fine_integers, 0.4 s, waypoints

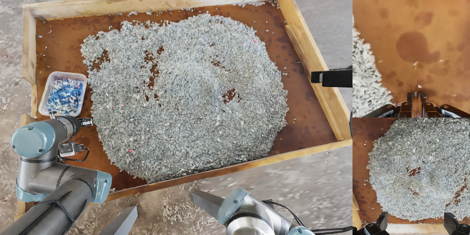R 382 -367 424, 50 0 -87, 0 100 0, 88. L 516 280 15, 42 -1 -91, 4 100 0, 14. Camera 252 19 730, 28 -14 -95, -20 -98 9
38165,-36713,42378,-68,26184,-8,8759,51596,27996,1493,494,27023,-47,1385

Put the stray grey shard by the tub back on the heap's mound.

38165,-36713,42379,-68,26184,-8,8760,51740,28035,1090,481,27021,-44,1420
